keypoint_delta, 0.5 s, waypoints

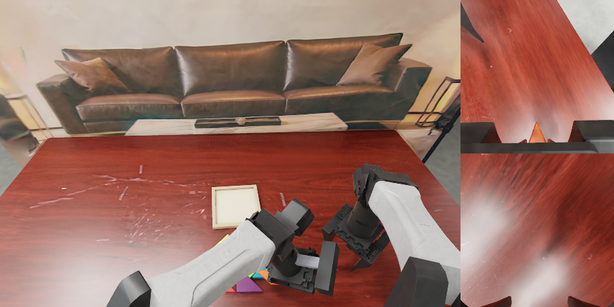R 266 615 283, 7 100 3, 64 -2 -77, 71. L 129 631 240, 49 87 -9, -39 13 -91, 24. Camera 702, -1 68 73, 100 1 0

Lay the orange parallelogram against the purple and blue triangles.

R500500500503500497497500504 L503516504497500503489506483
